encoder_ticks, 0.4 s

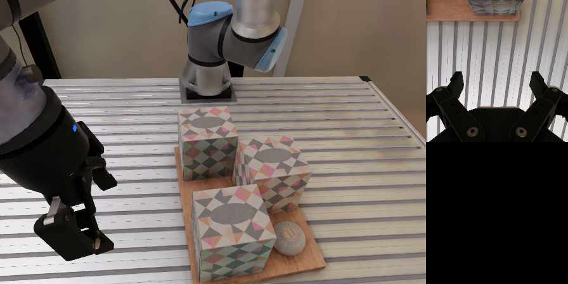R joints 51 -70 89 -99 -79 -134, 553 -206 180, -1 26 -97, 100 5 1, 88. Camera 764 -120 512, -70 14 -70, 14 99 6
2630,1249,3060,927,1152,523,88

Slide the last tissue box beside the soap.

2627,1252,3054,933,1151,520,87
